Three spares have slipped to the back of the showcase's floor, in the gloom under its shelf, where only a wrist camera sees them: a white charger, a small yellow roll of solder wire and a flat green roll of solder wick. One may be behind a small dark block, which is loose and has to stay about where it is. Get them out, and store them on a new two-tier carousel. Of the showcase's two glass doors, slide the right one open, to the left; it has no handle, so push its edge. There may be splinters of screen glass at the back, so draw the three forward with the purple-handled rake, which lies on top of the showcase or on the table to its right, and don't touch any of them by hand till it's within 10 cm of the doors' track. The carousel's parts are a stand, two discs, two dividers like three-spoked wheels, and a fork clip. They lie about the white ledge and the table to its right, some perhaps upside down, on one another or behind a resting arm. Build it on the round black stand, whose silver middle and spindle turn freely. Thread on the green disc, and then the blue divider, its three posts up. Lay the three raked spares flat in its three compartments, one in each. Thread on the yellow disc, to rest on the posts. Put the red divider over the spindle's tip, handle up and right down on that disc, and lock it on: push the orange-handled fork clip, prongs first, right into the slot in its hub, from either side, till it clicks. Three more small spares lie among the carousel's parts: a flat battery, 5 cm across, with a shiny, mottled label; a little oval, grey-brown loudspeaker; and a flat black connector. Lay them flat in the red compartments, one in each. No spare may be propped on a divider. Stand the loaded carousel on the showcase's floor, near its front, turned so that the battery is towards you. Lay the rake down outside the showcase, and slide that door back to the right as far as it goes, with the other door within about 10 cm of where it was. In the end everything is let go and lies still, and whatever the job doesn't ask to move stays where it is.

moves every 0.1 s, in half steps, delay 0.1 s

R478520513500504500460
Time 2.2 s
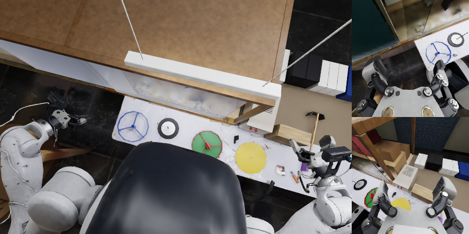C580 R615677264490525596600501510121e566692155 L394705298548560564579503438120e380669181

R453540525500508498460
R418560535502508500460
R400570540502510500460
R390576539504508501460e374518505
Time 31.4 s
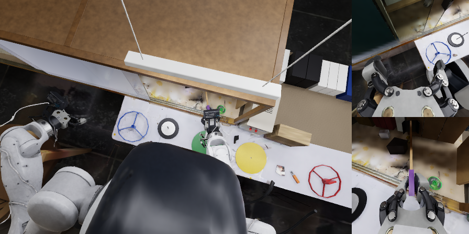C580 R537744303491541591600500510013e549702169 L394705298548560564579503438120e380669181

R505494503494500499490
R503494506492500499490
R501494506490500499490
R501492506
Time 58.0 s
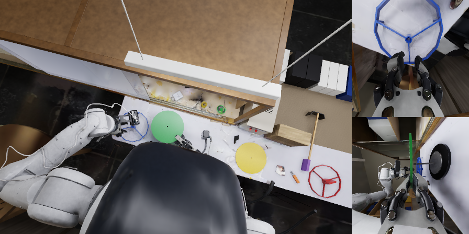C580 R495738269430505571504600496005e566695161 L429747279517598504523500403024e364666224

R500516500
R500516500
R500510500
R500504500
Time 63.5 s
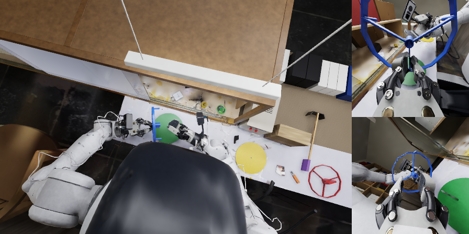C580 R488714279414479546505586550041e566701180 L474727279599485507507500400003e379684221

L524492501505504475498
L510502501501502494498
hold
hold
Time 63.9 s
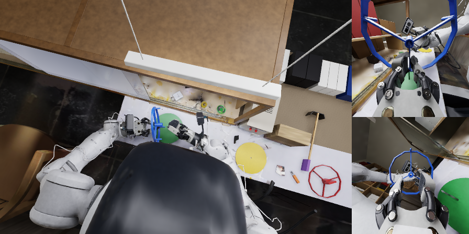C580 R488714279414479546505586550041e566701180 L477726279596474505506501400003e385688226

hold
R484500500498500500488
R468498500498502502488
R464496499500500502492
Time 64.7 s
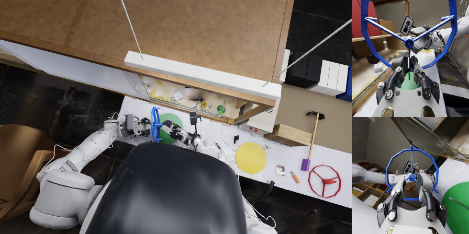C580 R479714279414478546505586550030e561703181 L477726279596474505506501400003e385688226

R496500501498502500470
R500500498500500500483
R500500498500500500483
R500500500500500500483
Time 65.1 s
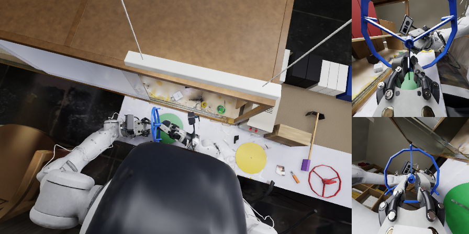C580 R478714279414478547505587550018e560703181 L477726279596474505506501400003e385688226

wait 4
L500500500500500500514
L500500500500500500511
L500500500500500500508
hold
hold
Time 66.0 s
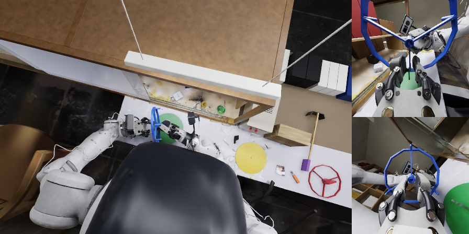C580 R478714279414478547505587550018e560703181 L477726279596474505506501400012e384688226

hold
L484500500
L467502498
L439506500499498506527
L422506503497496510527
R496500499501498480490 L400500509496494519518
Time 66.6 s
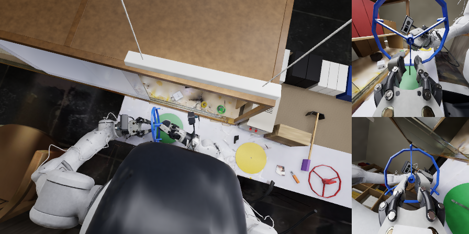C580 R478714279414478547505587550018e560703181 L469726279597476506506501400029e380684226

R492500499503496461490 L389498515498492527500
R492488503509494444490 L381496516496490533500
R493488507511494432490 L383494516494490533500e427402500
R495480507511496450490 L402496509496494529500e445410508
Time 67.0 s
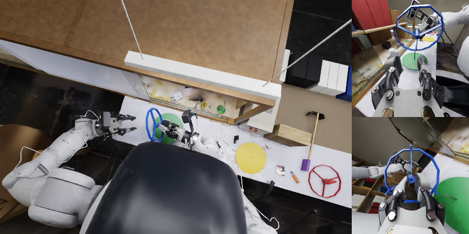C580 R477716280411508544532580551018e564702181 L446725283599495513513501401039e367671224

R494482503508498473490 L422498507497496525500
R502506502504500469490 L460500501498498512500
R510518503503500461490 L486500498
R519534504504502443490 L499500496
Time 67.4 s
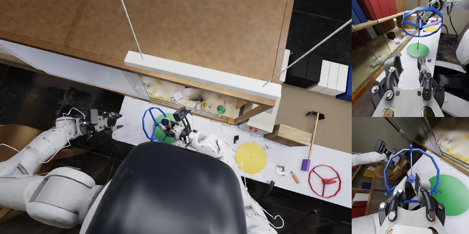C580 R477716281416531544552566554018e568701185 L433725285598508516516502401039e360659225

R525548505504504427490
R516534500504504425490
R506518501504504429490e471506572
R502504498504502441490e467504571
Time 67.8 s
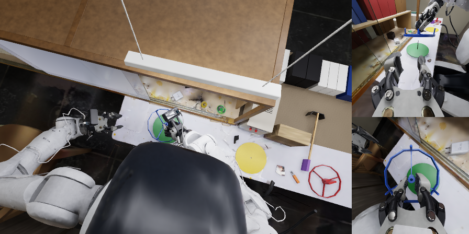C580 R483727281445569548581529551018e569700194 L433725285598508516516501401039e360659225

R503500495503504451490
R504508497504502469490
R500516498504500483490
R504526497501500492490
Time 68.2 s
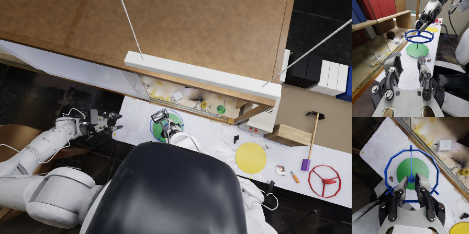C580 R485728281469580551587502549018e564701204 L433725285598508516516501401039e360658225

R498526498e509496505 Le497492508
R500518498e509496505 Le497492508
R502508500
hold
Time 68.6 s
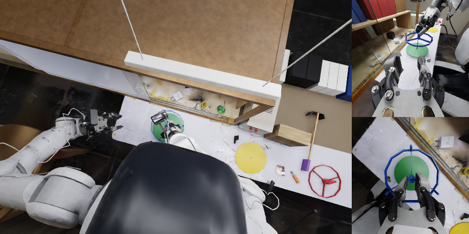C580 R485732281471581551587500550018e565700205 L433725285598509516516501401039e359658226

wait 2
R496506501
R496512503
R496516501
R498518498
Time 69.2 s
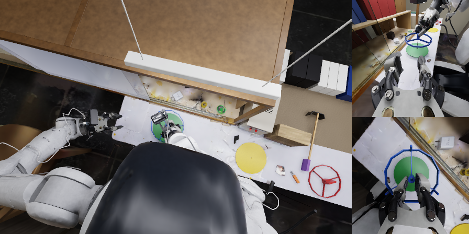C580 R485734281471581551587500549018e565700205 L433725285598508516516501401039e359658226

R497518496
R499516496
R499512496e507496505
R499506496e507496507
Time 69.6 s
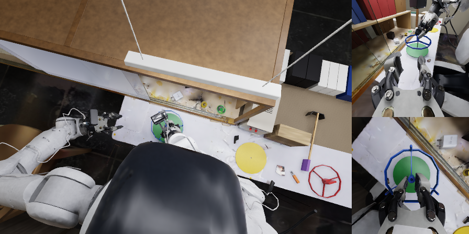C580 R484736281471581551587500549018e565701204 L433725285598508516516501401039e359658226

hold
hold
hold
R502524500
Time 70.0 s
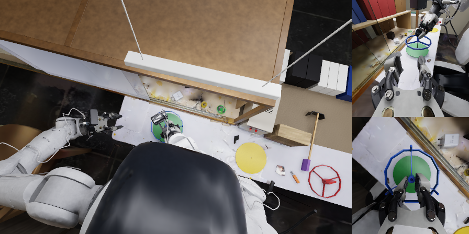C580 R484737281471581551587500550018e565700205 L433725285598508516516501401039e359658226

R502546500
R503564495
R501564494
R501552494
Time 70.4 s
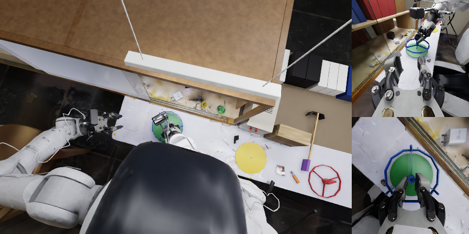C580 R484745282471580552587500549018e565701203 L433725285598508516516501401039e359658226

R501540494
R499520496498500500517
R499508494498500500517
R497502496500500500514
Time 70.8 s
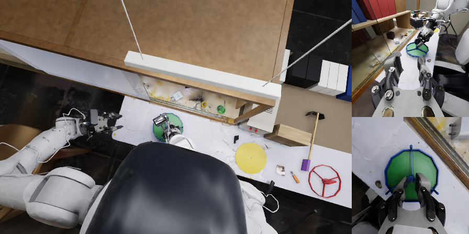C580 R485751281471581551587500549025e565701201 L433725285598508516516501401039e359658226

hold
hold
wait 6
R500482500
R500462500
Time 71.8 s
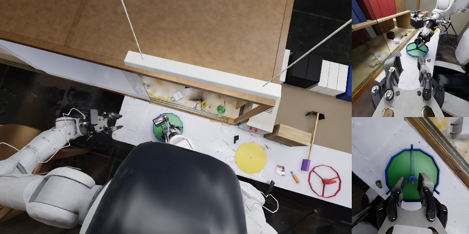C580 R484751280471581551587500549034e565701201 L433725285598508516516501401039e359658226

R506456501
R514464500
R542478484502504498535
R566486469504506497535
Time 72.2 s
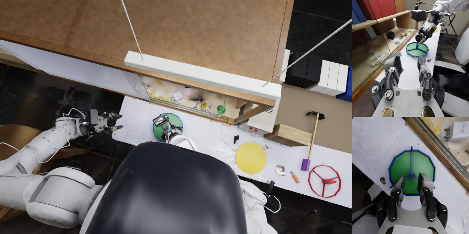C580 R488744279472581552587500549046e568700200 L433725285598508516516501401039e359658226

R572494478504508497523
R566494497506510497505
R578492542512518500500
R597496574516526502500e515494474
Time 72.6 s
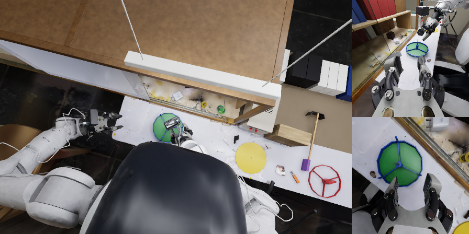C580 R500743278476579556590497543068e576697194 L433725285598508516516501401039e359658226

R621510572516528496500e518490467
R630524551513524494500
R635526542511522492500
R635524542511520490500
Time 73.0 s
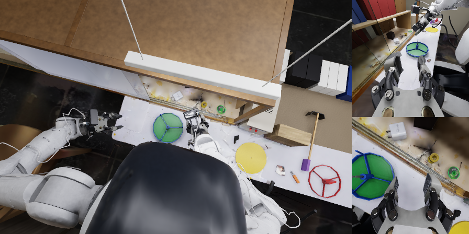C580 R522744291488572569596491526068e581695189 L433725285598508516516501401039e359658226

R634520548513520492500
R632518551513522494500
R614516539509518495500
R594514526507514495500e498500488
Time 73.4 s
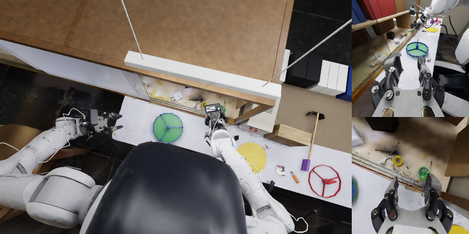C580 R550748302502565576598485510068e585692185 L433725285598508516516501401039e359658226

R552508511504508497500e494504489
R518504502
hold
hold
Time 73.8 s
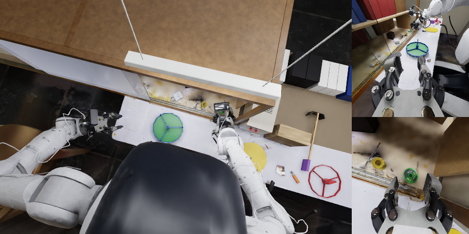C580 R557749303506563577598483506068e584692185 L433725285598508516516501401039e359658226

hold
R500512512
R499524522
R500524518
R499520508
R500512502500500498460
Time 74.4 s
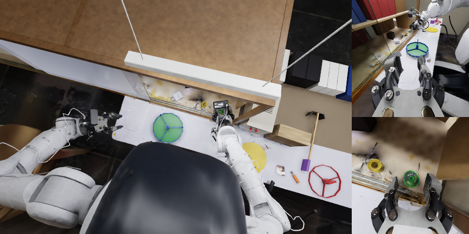C580 R557754306506563577599484506068e582694187 L433725285598508516516501401039e359658226

R500504502500500500460
R500498502502500500460
R500498502502500500460
R502500500500500500460
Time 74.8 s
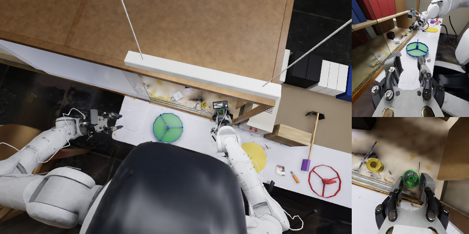C580 R557754306506563577598484506043e582694187 L433725285598508516516501401039e359658226

R502500500500500500460
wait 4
R502488500
R500474500
R494468501500496500490
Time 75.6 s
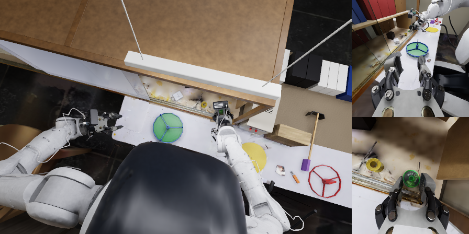C580 R557753306506563577598484506043e583693187 L433725285598508516516501401039e359658226

R488472500500492500490
R455474496502470500490
R424476490504450499490
R401478483502436500490
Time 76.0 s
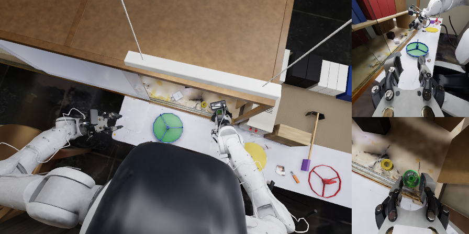C580 R550748305494563577596484521043e586691187 L433725285598508516516501401039e359658226

R392478480502428498490
R391478483502426498490
R393480484502426500490
R393484486502426500490e488506558
